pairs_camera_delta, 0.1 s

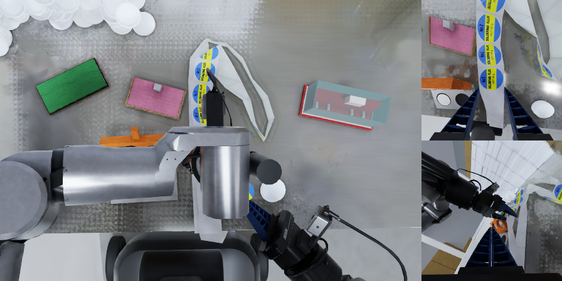R 63 119 696, -69 -72 -4, 32 -35 88, 1. L -10 21 767, -12 -10 99, 99 -1 12, 51. Camera 839, 4 -6 -100

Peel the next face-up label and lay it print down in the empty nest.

R: position x=+6 y=-1 z=+2 rotation rx=+10.2 ry=+11.0 rz=-4.2 grip=-1 | L: position x=+6 y=-7 z=+28 rotation rx=-0.4 ry=+1.1 rz=+7.3 grip=-12
